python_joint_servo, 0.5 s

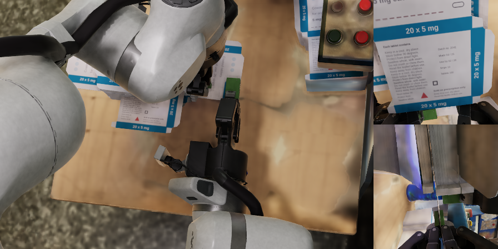R joints -37 -80 112 -140 -60 157 73, 409 49 125, 100 -8 -1, 1 1 100, 2. L joints 34 4 -61 -139 10 140 -115, 434 92 141, 1 5 -100, 99 -14 0, 52. Camera 88 -58 1198, 23 17 -96, 4 -99 -16
right.servo_j([-0.650, -1.389, 1.962, -2.439, -1.053, 2.736, 1.280])
right.gripper.move(0.002)
left.servo_j([0.590, 0.073, -1.059, -2.429, 0.171, 2.442, -2.009])
left.gripper.move(0.052)

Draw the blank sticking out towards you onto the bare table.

right.servo_j([-0.557, -1.436, 1.969, -2.600, -1.129, 2.822, 1.432])
right.gripper.move(0.000)
left.servo_j([0.590, 0.076, -1.054, -2.430, 0.182, 2.445, -2.013])
